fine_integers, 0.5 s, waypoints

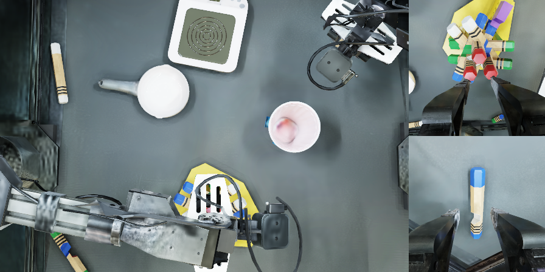R 249 -255 68, -1 0 -100, 63 78 -1, 37. L -85 29 189, 0 1 -100, -100 0 0, 25. Camera 7 -5 863, 7 6 -100, 0 -100 -6
24936,-25522,6751,-10456,-29534,92,3747,-8538,2904,18880,-22235,22129,50,2495

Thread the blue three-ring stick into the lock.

26075,-26039,5732,-10563,-29428,38,3826,-7433,7823,22251,-23329,24092,-3442,3842
